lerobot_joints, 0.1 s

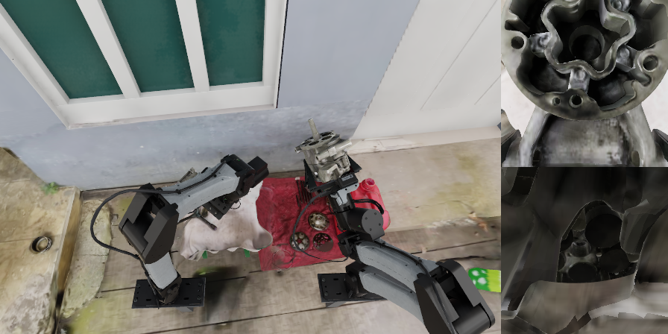R joints 24 55 7 80 0 -16, 257 -162 323, 77 36 53, 27 -93 23, 92. L joints -46 98 74 -73 -27 -102, 250 130 113, 25 39 -89, 82 -58 -2, 84. Camera -154 36 900, 56 -1 -83, -3 -100 -1
{"right_j1.pos": 24.4, "right_j2.pos": 55.2, "right_j3.pos": 7.1, "right_j4.pos": 80.0, "right_j5.pos": -0.3, "right_j6.pos": -15.6, "right_grip.pos": 94, "left_j1.pos": -45.8, "left_j2.pos": 98.5, "left_j3.pos": 74.5, "left_j4.pos": -72.7, "left_j5.pos": -26.5, "left_j6.pos": -101.9, "left_grip.pos": 85}

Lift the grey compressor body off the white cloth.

{"right_j1.pos": 24.2, "right_j2.pos": 54.9, "right_j3.pos": 7.4, "right_j4.pos": 81.8, "right_j5.pos": -2.9, "right_j6.pos": -14.8, "right_grip.pos": 53, "left_j1.pos": -51.3, "left_j2.pos": 101.7, "left_j3.pos": 77.1, "left_j4.pos": -70.6, "left_j5.pos": -26.5, "left_j6.pos": -99.1, "left_grip.pos": 43}
